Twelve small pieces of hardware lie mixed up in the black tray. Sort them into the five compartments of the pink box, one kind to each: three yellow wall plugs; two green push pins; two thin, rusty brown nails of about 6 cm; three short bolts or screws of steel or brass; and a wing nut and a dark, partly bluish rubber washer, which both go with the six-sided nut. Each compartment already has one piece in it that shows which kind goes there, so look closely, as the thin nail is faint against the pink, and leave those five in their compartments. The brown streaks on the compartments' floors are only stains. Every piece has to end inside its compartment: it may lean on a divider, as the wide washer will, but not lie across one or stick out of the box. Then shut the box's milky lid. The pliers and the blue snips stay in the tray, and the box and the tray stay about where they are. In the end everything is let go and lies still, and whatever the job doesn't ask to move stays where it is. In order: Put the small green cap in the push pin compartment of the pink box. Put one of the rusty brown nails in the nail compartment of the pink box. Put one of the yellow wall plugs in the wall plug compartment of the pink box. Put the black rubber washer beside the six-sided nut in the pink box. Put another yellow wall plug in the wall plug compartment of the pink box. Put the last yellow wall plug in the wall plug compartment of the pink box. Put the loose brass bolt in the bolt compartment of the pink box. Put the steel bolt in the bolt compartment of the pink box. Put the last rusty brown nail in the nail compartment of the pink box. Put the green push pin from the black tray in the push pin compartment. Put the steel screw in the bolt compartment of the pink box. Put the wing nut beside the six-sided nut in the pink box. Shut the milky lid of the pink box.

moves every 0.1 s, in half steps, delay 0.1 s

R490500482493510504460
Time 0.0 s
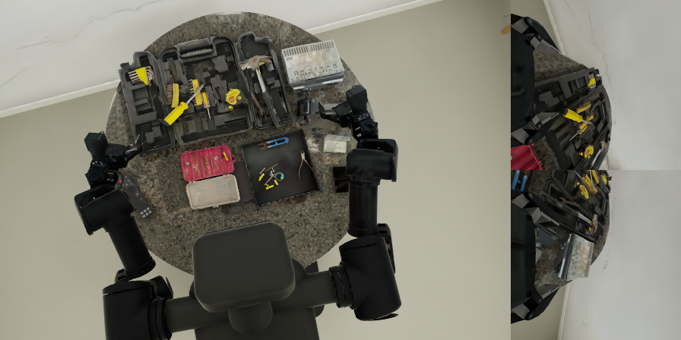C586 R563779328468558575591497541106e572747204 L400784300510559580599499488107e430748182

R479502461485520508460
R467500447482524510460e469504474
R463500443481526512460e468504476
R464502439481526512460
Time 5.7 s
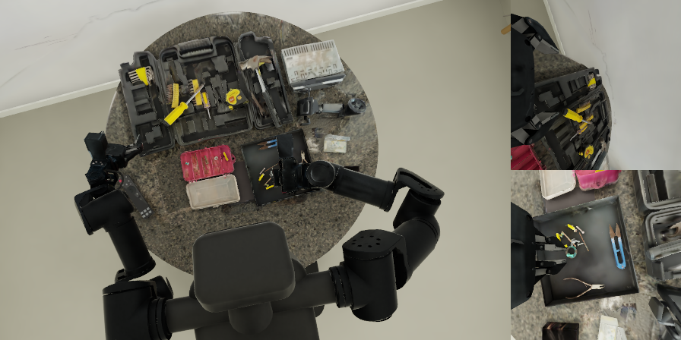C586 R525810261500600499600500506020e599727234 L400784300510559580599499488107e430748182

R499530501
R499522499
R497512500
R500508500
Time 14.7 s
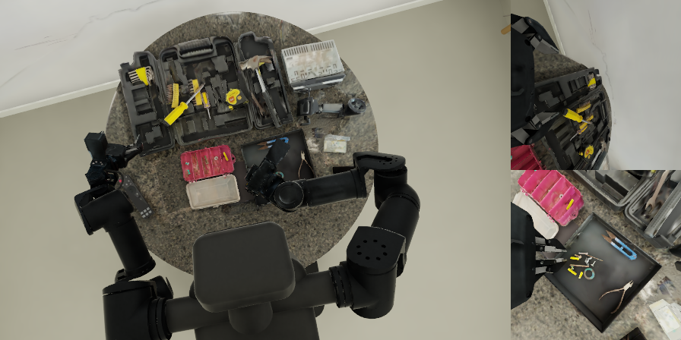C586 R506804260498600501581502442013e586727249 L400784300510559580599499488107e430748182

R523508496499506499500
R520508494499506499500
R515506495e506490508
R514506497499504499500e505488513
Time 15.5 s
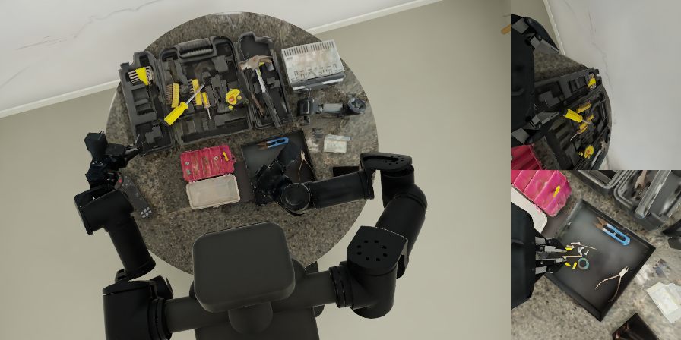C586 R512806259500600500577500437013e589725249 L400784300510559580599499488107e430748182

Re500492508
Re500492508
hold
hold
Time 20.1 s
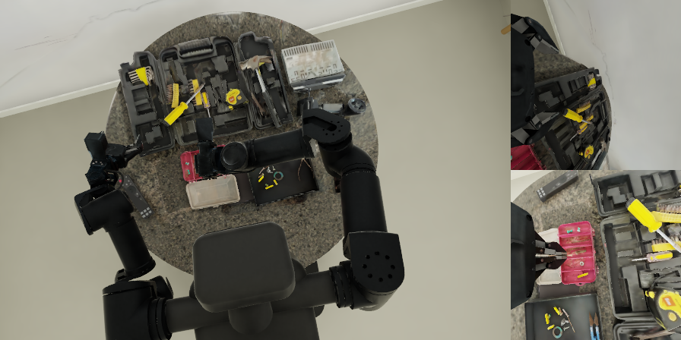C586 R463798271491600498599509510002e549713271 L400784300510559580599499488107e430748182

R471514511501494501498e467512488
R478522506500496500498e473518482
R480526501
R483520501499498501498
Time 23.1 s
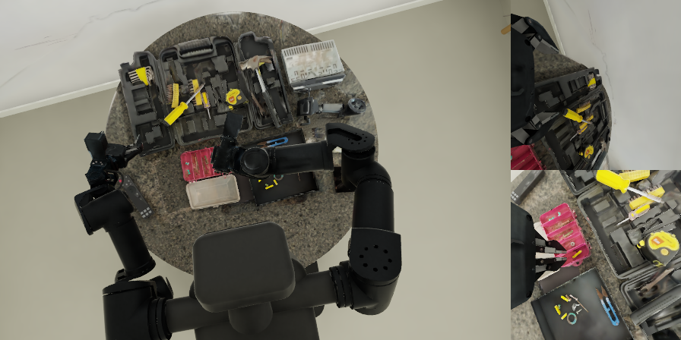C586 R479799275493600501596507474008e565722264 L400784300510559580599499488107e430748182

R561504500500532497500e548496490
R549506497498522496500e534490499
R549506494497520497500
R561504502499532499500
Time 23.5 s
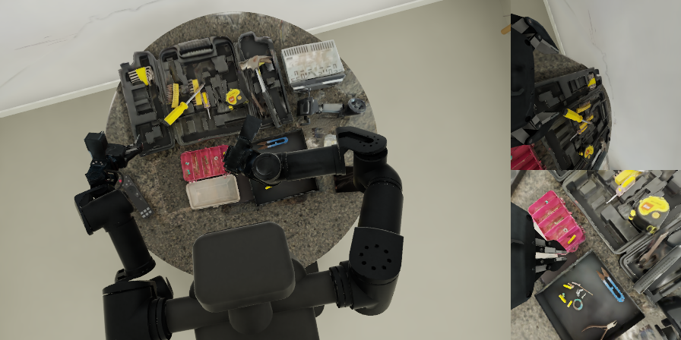C586 R488800275495600501590505457008e572722262 L400784300510559580599499488107e430748182

R548508499497522497500
R547510494497522497500
R561510497500532497500
R548510496498522496500e528494493
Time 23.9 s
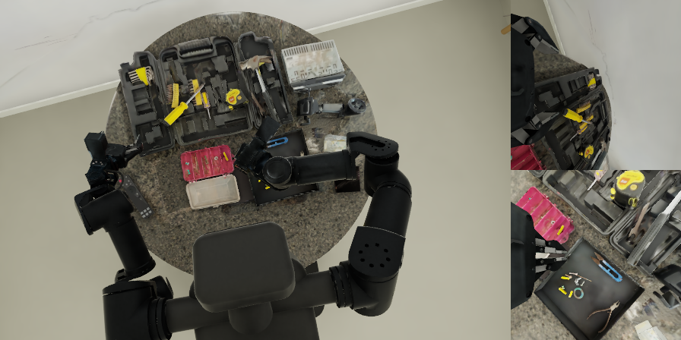C586 R498801276496600501580504440008e579723259 L400784300510559580599499488107e430748182

R542512493497520497500e523492496
R544508503500524497500
R551512498497524497500
R538512495497518500500
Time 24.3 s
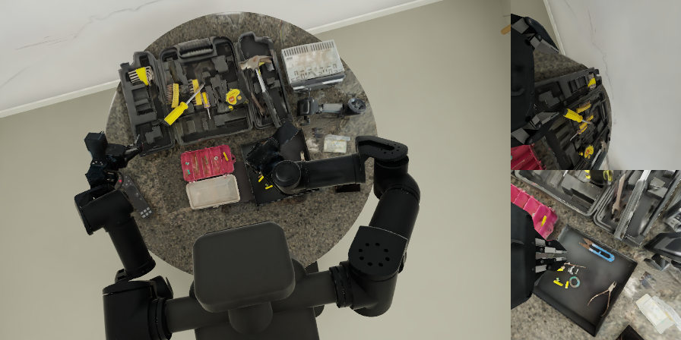C586 R508803276499600501569502427008e584722256 L400784300510559580599499488107e430748182

R532512498499512499500
R525510496499510499500
R518508498500508500500
R517506497500506500500
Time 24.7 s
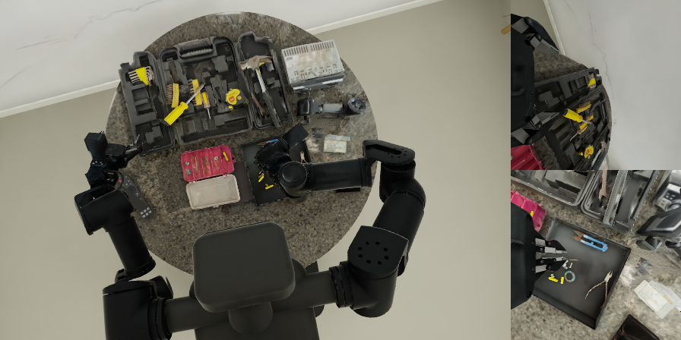C586 R513805276499600501562501422008e587722254 L400784300510559580599499488107e430748182

R517506497499506499500e507492504
R516506498499506499500e507492504
R514504502501504499500
R513504501500504500500
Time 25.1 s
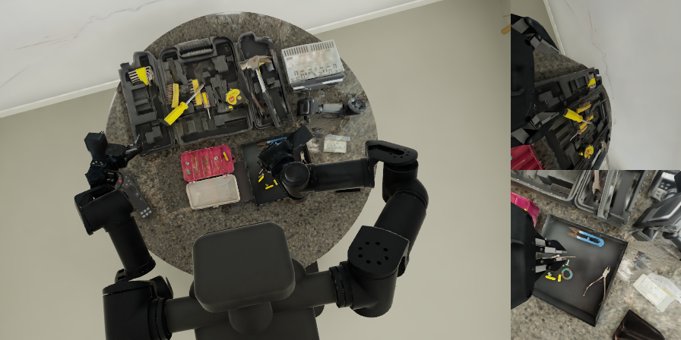C586 R516806276500600500559501419008e589722253 L400784300510559580599499488107e430748182

R508502497
hold
hold
hold
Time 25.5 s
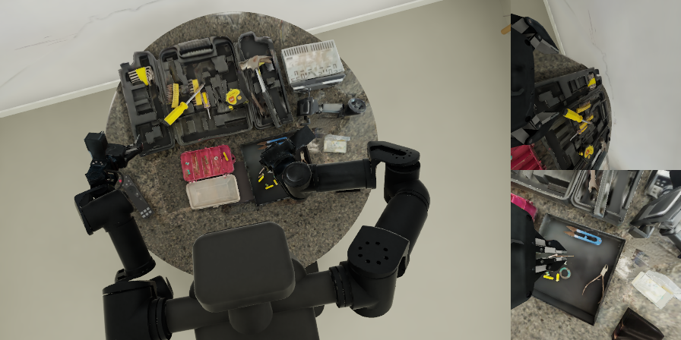C586 R517806276500600500558501418008e590721253 L400784300510559580599499488107e430748182

hold
R506514503
R512528508
R513540507
R509546503
R501538499
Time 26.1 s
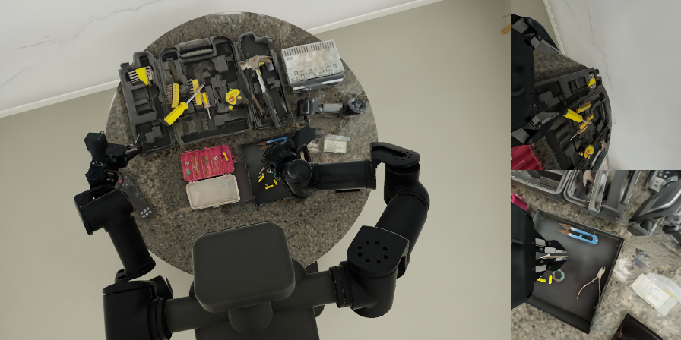C586 R519812277499600501558501418008e590722252 L400784300510559580599499488107e430748182

R500528497
R499516499
R499508499
R500506500
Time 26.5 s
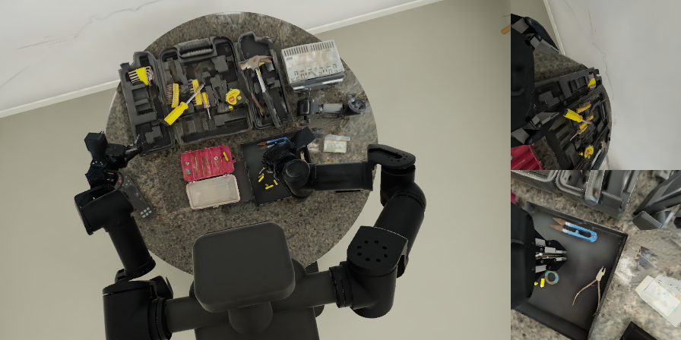C586 R519817277500600500557500418008e588724251 L400784300510559580599499488107e430748182

R500506500
R500504500499500499491
R500504500499500499491
hold
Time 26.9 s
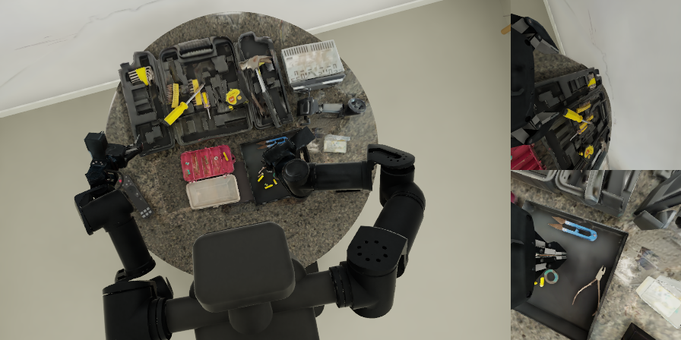C586 R519817277500600500557500418002e588724251 L400784300510559580599499488107e430748182

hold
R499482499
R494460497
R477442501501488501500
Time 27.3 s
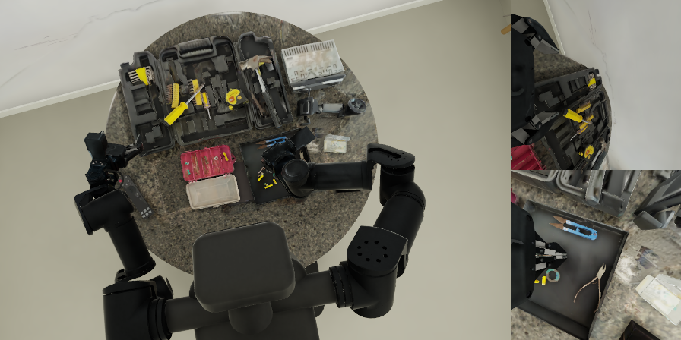C586 R519815276500600499557499418001e588724252 L400784300510559580599499488107e430748182

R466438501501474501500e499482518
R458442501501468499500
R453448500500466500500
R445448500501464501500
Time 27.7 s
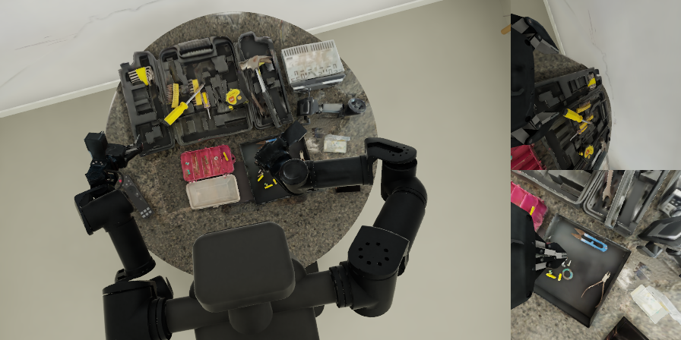C586 R512804275500600499571499429000e587721256 L400784300510559580599499488107e430748182

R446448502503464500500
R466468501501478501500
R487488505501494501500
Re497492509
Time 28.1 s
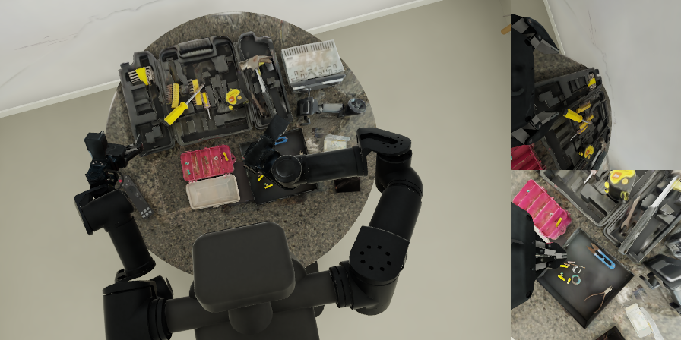C586 R504796275500600499583500444000e583718261 L400784300510559580599499488107e430748182

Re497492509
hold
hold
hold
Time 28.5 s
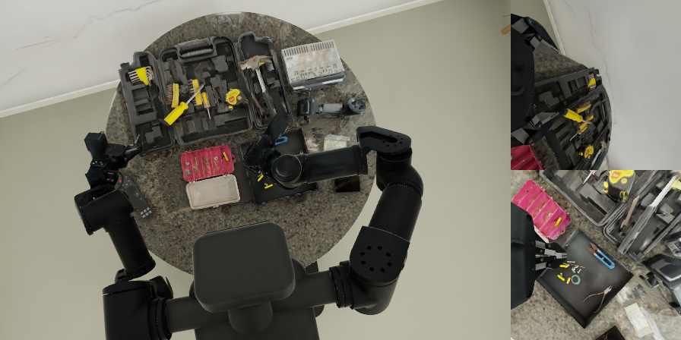C586 R504796275500600499583500444000e584716261 L400784300510559580599499488107e430748182

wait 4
R505484494500494500500
R510468490500486500500
R518470484500476500500
R522478480503468500500
R527490474501466499514e527460512
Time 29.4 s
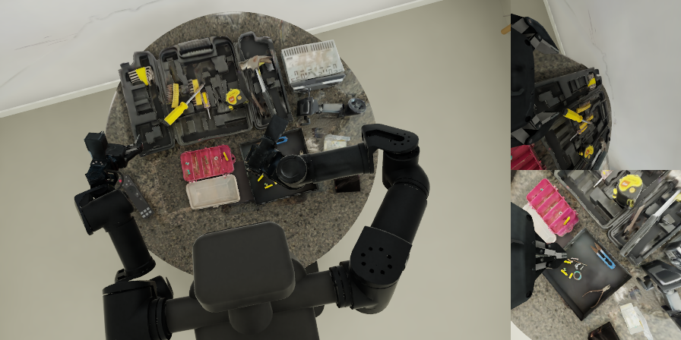C586 R506791272500600499589500455000e587713262 L400784300510559580599499488107e430748182

R529496472500466500514e524460512
R529502478501464499512
R529506478501466499500
R526512475501466499500
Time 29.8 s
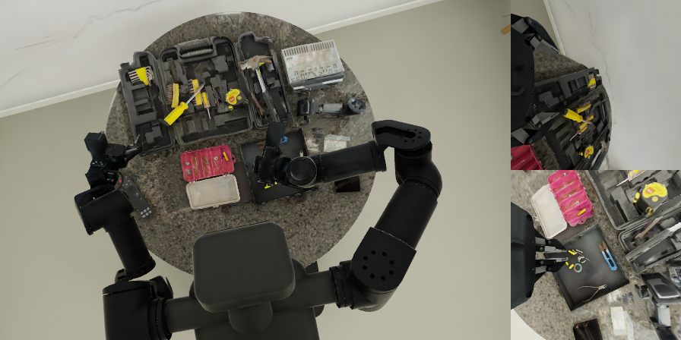C586 R512791265500600499599500483013e592706263 L400784300510559580599499488107e430748182

R526516475500466500500
R526520475500466500500
R528524479501466499500
R525528479501466499500
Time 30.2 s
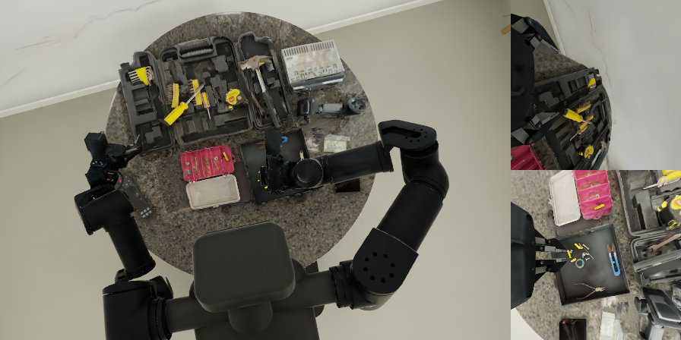C586 R515794260500600500600500506013e594704263 L400784300510559580599499488107e430748182

R522528482500466500500
R521528484500468500500
R517526488501472499500
R512522490500480497500
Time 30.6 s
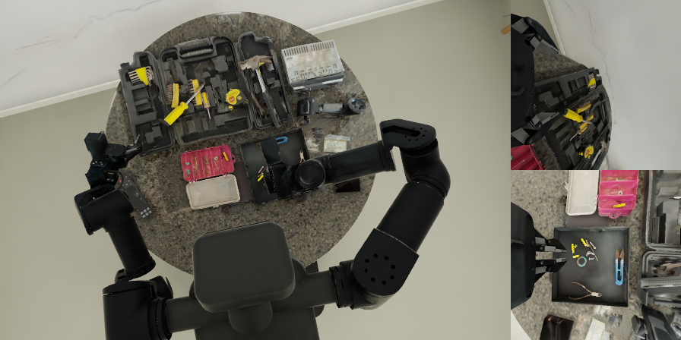C586 R519800256499600500596501529013e594703264 L400784300510559580599499488107e430748182

R508518494500484500500
R506516497500488500500
R507514496500490500500
R504514496500490500500
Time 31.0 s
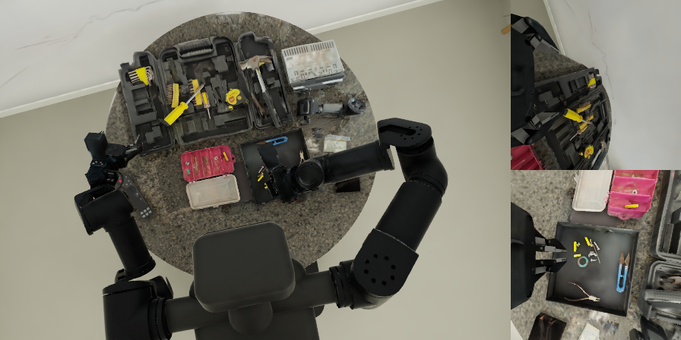C586 R521803254500600500592500540013e593703265 L400784300510559580599499488107e430748182

R507514496501490499500
R506514497501490499500
R504510496
R501504501
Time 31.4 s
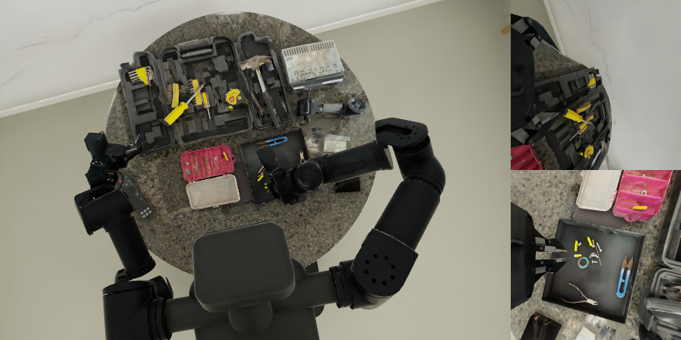C586 R522805253500600500589500546013e592704265 L400784300510559580599499488107e430748182

hold
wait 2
R499514510
R496528516
R498542511
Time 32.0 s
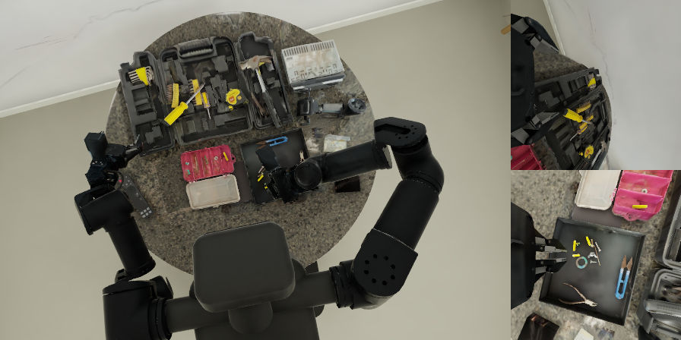C586 R521807255500600500589500546013e591705265 L400784300510559580599499488107e430748182

R501548501
R503540497
R501530496
R500518497
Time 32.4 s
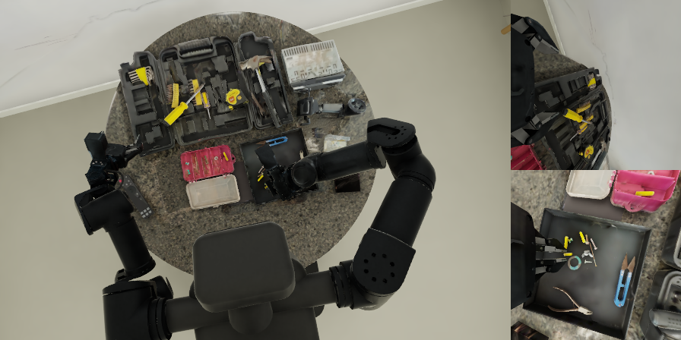C586 R521815256500600500589500546013e587708266 L400784300510559580599499488107e430748182

R501510496
R501504499499500501486
R501504499499500501486
R503502500499500499494
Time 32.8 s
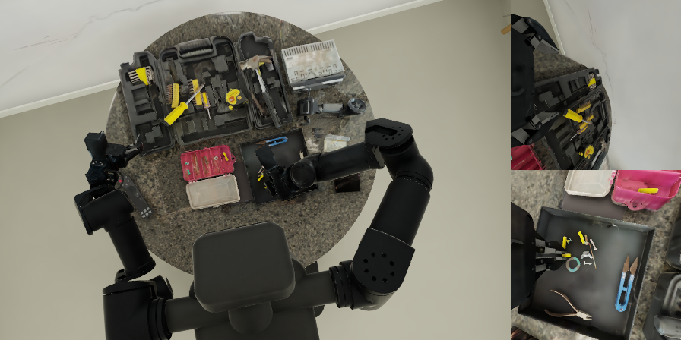C586 R521817256499600500589501546005e586708265 L400784300510559580599499488107e430748182

R504502501500500497495
R499480501501500499495
R496456502500500500495
R466432504e509488503
